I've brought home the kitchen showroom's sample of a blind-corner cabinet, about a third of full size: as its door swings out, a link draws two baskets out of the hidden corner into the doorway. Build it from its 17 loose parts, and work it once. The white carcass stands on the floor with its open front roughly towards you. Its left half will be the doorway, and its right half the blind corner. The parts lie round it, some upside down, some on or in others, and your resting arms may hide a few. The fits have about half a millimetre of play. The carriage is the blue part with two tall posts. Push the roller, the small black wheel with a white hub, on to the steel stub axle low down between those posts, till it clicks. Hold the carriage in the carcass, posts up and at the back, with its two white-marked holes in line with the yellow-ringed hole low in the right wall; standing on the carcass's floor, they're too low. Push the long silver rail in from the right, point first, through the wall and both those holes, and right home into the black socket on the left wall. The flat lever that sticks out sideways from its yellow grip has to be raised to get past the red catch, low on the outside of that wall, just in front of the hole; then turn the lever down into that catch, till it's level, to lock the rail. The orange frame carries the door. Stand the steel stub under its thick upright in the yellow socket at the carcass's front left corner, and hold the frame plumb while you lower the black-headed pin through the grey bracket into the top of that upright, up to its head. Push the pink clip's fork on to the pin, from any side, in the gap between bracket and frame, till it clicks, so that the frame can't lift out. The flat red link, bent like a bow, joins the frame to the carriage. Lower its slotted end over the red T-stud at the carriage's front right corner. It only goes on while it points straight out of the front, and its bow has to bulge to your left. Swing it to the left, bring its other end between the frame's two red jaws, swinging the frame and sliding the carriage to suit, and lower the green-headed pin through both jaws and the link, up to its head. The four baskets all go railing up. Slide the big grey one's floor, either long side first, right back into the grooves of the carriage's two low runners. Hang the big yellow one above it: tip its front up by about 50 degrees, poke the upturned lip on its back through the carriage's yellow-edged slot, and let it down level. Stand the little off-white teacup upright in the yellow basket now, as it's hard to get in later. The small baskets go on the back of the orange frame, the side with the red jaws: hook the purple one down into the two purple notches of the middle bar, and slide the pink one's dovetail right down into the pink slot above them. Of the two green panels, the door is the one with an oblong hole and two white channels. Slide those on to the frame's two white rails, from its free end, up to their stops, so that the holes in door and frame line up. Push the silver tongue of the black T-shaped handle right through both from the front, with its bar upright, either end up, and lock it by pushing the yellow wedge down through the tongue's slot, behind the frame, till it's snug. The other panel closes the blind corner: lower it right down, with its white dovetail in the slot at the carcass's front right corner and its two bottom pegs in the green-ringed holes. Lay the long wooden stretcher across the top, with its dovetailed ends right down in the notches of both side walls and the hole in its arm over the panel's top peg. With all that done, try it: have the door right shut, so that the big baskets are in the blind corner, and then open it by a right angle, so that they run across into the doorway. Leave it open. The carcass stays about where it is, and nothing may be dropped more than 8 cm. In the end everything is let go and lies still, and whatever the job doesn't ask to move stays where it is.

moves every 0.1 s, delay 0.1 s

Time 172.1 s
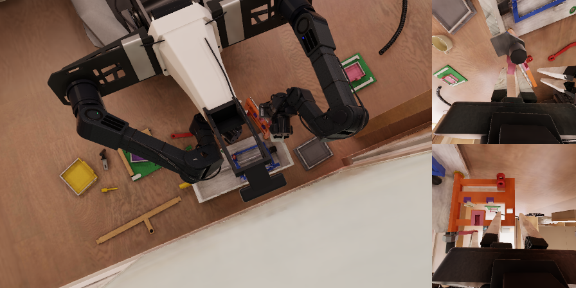C581 R526841335559570540445500583033 L549831323500600500400500500013

L501500494
L500500492
L500500492
L500499494
L500499493
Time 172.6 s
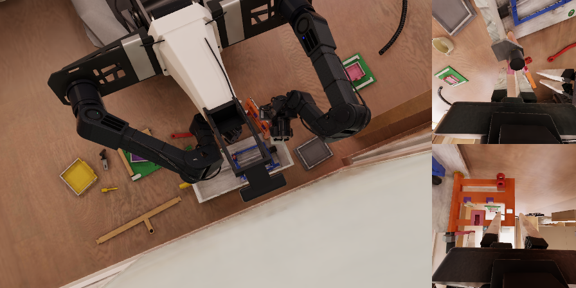C581 R526841335559570540445500583033 L549831321500600501400500500013

L500500493
L500500493
L500500492
L500500490
L500500490497498500490
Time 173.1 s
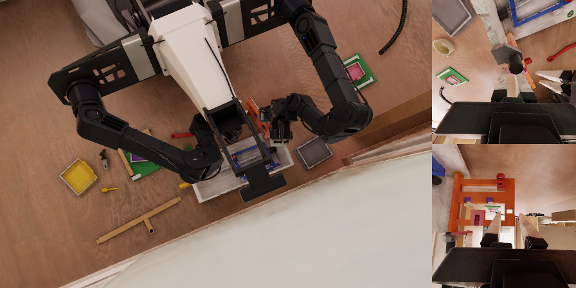C581 R526841335559570540445500583033 L549831320500600502400500501013

L500500490497498500490
L500500493
L500500496
L500500496
L500500496
